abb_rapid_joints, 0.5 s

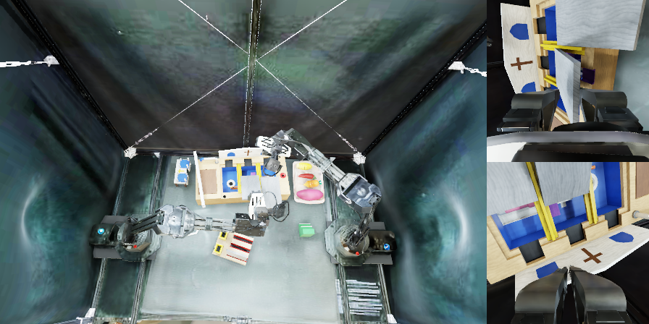R joints -46 17 -16 12 70 -127, 341 -78 207, 10 35 -93, 16 92 36, 0. L joints 0 38 -28 49 88 -11, 163 -29 151, 76 8 -64, -64 -4 -76, 21. Camera -198 29 1249, 43 -2 -90, 2 -100 3
T_ROB_R: MoveAbsJ [-46.1,16.9,-16.1,12.4,69.9,-127.1], vmax, fine, tool0;
T_ROB_R: g_MoveTo 0.0;
T_ROB_L: MoveAbsJ [-0.1,38.0,-27.7,49.4,88.3,-10.9], vmax, fine, tool0;
T_ROB_L: g_MoveTo 21.1;

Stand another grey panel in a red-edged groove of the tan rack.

T_ROB_L: MoveAbsJ [0.8,36.7,-29.6,49.5,88.7,-8.5], vmax, fine, tool0;
T_ROB_L: g_MoveTo 9.3;
